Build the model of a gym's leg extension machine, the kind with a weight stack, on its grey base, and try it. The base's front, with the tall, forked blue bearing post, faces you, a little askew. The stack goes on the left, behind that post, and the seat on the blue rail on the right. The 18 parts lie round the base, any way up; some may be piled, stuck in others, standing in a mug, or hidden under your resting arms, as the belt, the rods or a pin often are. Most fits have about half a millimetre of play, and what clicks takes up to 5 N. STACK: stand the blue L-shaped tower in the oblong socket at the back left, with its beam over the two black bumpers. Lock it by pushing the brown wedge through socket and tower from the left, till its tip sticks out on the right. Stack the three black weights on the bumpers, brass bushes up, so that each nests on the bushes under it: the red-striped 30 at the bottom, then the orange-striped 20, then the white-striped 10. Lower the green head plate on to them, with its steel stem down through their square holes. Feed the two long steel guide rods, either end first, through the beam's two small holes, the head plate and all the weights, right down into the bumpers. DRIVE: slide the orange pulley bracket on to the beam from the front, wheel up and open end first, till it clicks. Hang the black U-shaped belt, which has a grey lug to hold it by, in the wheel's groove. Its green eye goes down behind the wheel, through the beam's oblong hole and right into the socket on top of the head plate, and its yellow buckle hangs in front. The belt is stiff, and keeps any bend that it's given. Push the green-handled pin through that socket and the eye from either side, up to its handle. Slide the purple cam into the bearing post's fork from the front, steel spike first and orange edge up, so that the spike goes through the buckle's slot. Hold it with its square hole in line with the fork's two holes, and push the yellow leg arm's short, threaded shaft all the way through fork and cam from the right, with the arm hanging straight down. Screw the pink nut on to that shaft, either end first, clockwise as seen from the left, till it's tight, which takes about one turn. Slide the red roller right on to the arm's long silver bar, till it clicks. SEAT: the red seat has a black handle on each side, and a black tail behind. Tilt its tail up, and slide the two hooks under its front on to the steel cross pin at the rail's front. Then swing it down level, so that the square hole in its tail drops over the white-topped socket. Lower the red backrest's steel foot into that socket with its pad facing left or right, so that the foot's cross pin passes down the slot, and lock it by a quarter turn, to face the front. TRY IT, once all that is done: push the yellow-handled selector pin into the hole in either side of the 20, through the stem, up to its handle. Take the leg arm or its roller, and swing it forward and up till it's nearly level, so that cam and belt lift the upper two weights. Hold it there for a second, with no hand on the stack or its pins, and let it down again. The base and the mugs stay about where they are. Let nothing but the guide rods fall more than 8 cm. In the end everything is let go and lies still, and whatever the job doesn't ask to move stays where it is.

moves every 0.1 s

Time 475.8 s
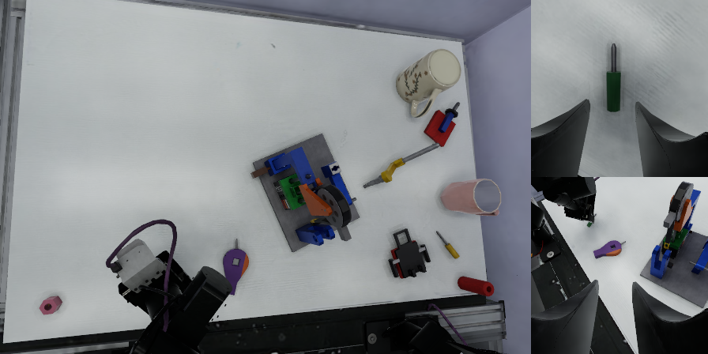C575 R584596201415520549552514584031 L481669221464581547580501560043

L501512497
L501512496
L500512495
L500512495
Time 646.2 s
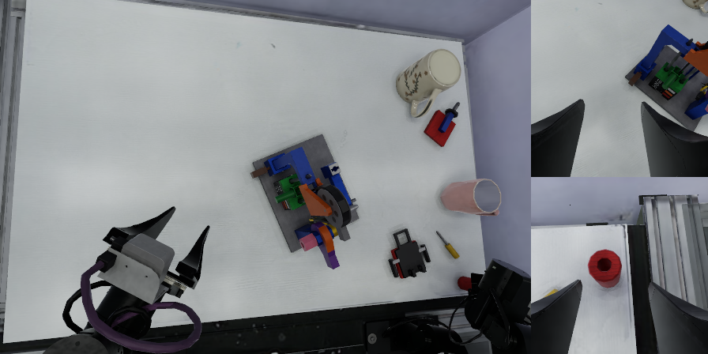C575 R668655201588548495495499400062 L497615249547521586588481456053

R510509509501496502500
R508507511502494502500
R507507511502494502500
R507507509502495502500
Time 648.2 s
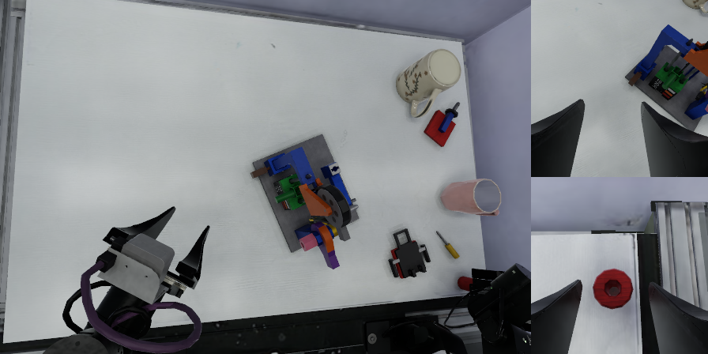C575 R674659204587549499499500400056 L497615249547521586588481456053

R500499500501500500460
R500499500501500500460
R500499500500500500465
R500499499500501500465
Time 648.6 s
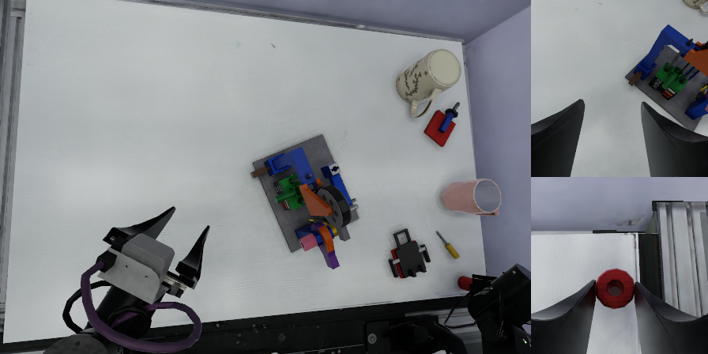C575 R673659204587549500500500400035 L497615249547521586588481456053

R500499499500501500465
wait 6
R500490500
R500480500
R499470505500498501490
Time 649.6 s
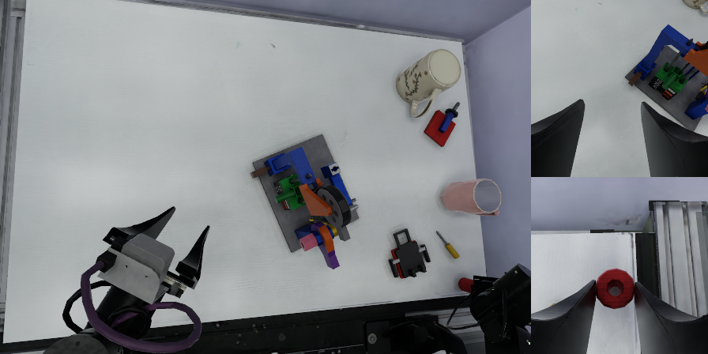C575 R673657204586550499499500400035 L497615249547521586588481456053

R498463511501496502490
R489463524501491508490
R480467536499487514490
R474476541498485518490
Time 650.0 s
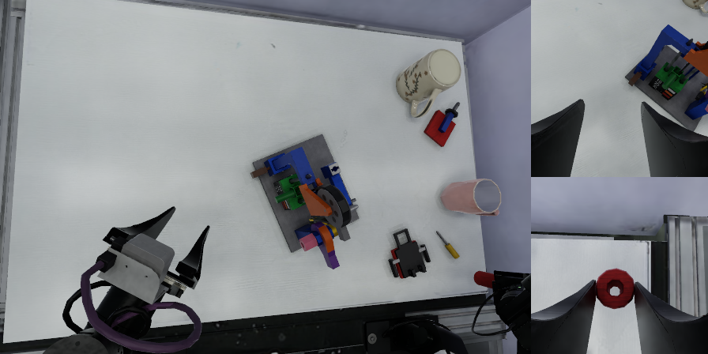C575 R671644212584554507507502400035 L497615249547521586588481456053

R471484539497486520490
R472491528497490519490
R470492528498491519490
R468492530498491520490
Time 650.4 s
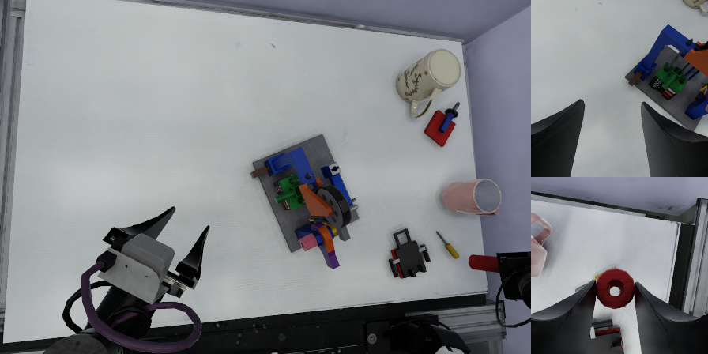C575 R664640223572568513518499402035 L497615249547521586588481456053

R470494527499491518490
R469495529499492519490
R466497529498492520490
R469498527498493519490
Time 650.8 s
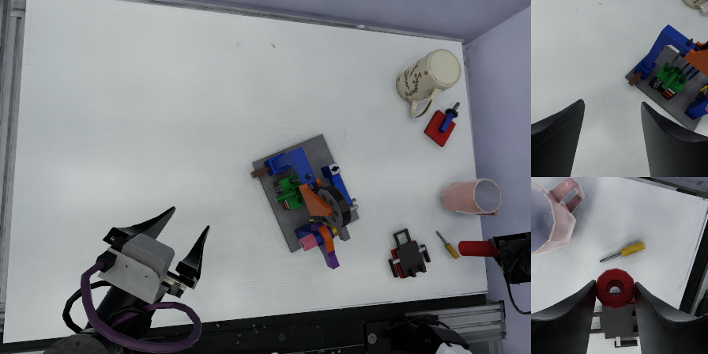C575 R656638233558580515525500403035 L497615249547521586588481456053

R467500529497493520490
R465502528497494521490
R467501526498494519490
R465503528498495521490
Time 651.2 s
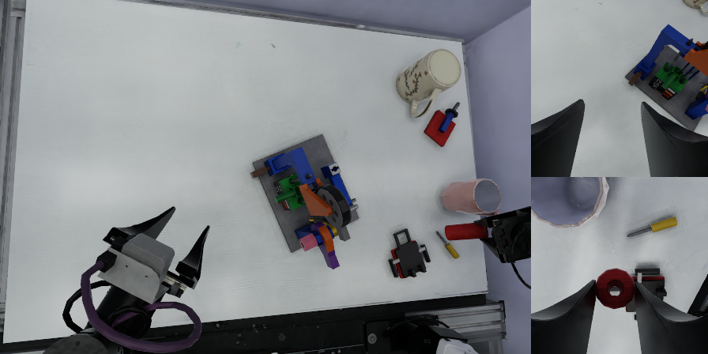C575 R648639242543589515530501405035 L497615249547521586588481456053

R463505527497495522490
R466503525497496520490
R463505526497495521490
R461505525496496522490
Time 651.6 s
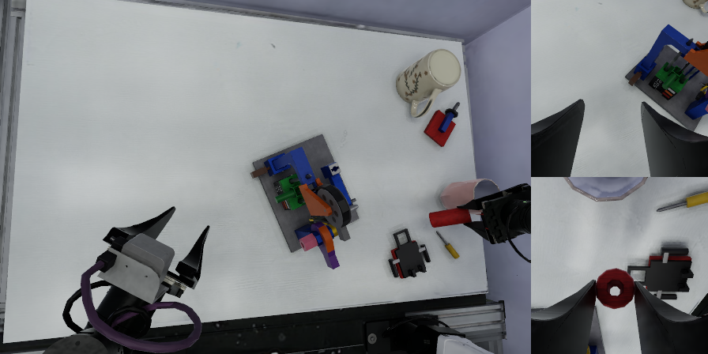C575 R640641250527596512533502406035 L497615249547521586588481456053

R465503523497497520490
R462505524496497522490
R459506523495497523490
R463504520495497521490
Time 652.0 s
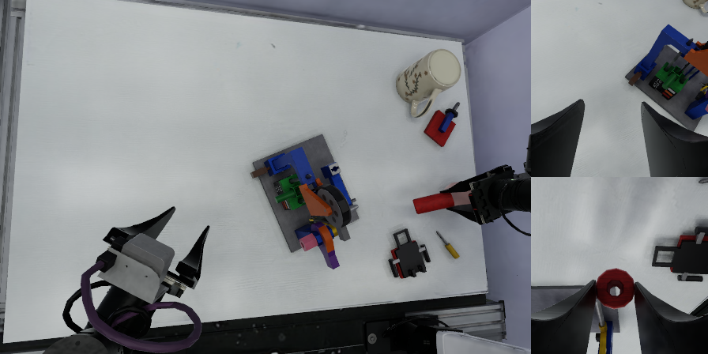C575 R632644259510599508534504406035 L497615249547521586588481456053

R461509520494497523490
R460513518492497525490
R467508512494497520490
R469514511493497522490
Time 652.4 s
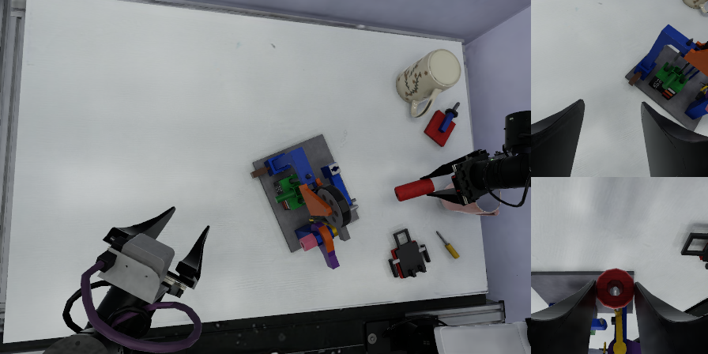C575 R624650265493600500535503406035 L497615249547521586588481456053

R470518508493497524490
R470524509493496528490
R471532508492495530490
R479531501495494528490
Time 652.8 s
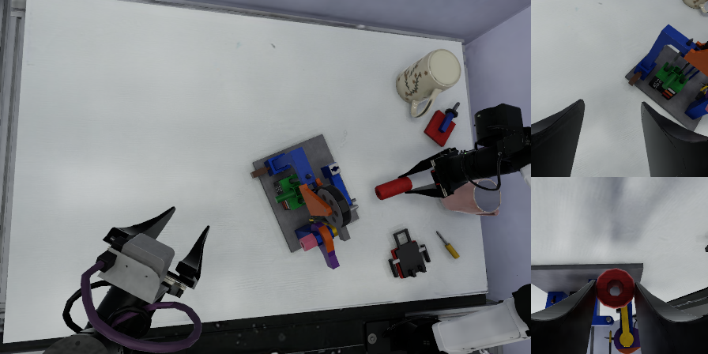C575 R617660267473596488537499407035 L497615249547521586588481456053

R487526498499495524490
R492519495502495521490
R493511494502496516490
R487508493501496513490
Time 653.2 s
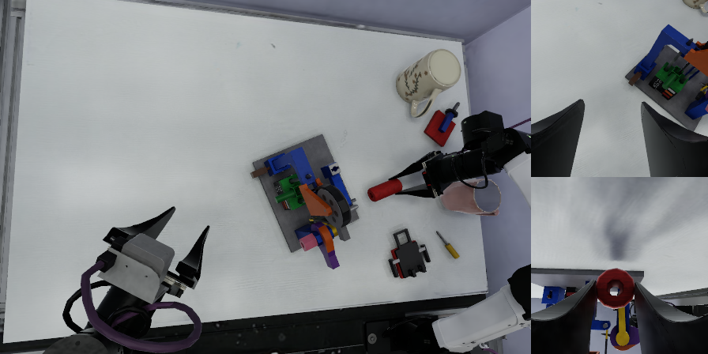C575 R617667266460591486539503408035 L497615249547521586588481456053

R482505491501497511490
R480503489500497510490
R481501490501498509490
R481496493502498508490
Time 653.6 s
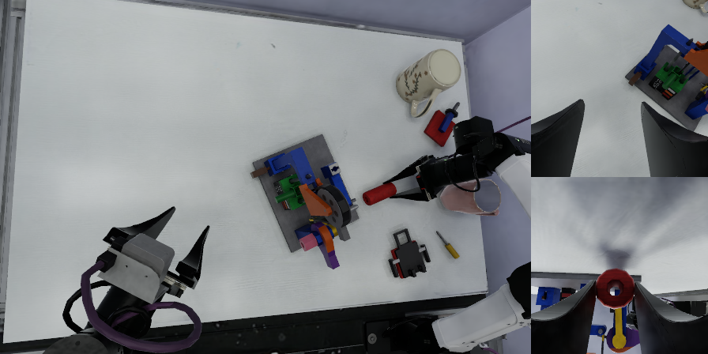C575 R615670264457589484539503408035 L497615249547521586588481456053

R481494494502498508490
R481491494502498507490
R481489494503499507490
R483489494502499506490
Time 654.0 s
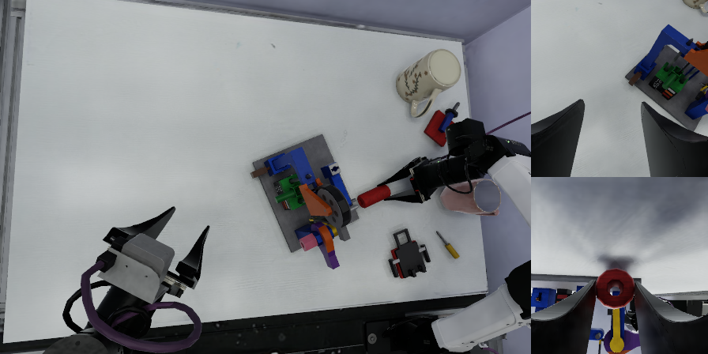C575 R612672263456588483541503409035 L497615249547521586588481456053

R486487496503500506490
R489485499503500506490
R490485499503501506490
R490485498502501506490
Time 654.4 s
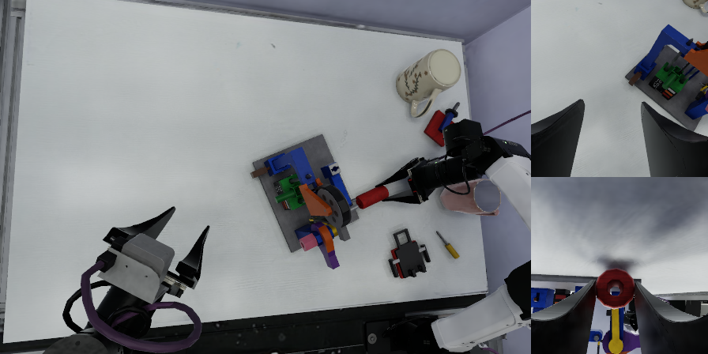C575 R611672262456588484542504409035 L497615249547521586588481456053

R490485498502501506490
R491486498502501505490
R493490498501500504490
R496496497
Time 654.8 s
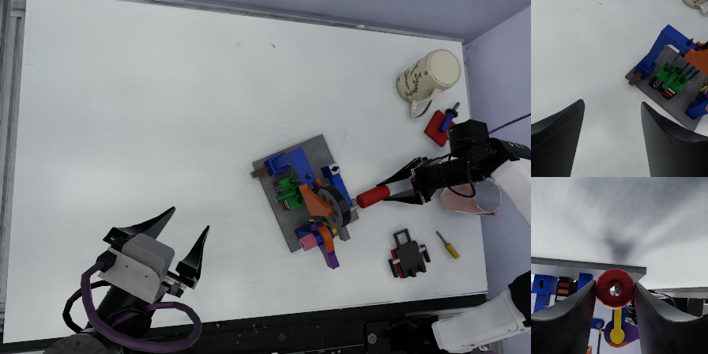C575 R609668263452587487541509409035 L497615249547521586588481456053

R498500497
R500502497
R500502497
R500502497
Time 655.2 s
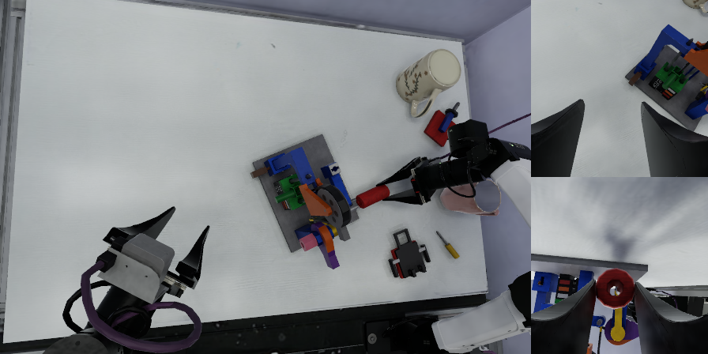C575 R609668263451586487540509409035 L497615249547521586588481456053

R501503497
R501503498
R501503498
R501503499
R501503499
R501503499
R499503497
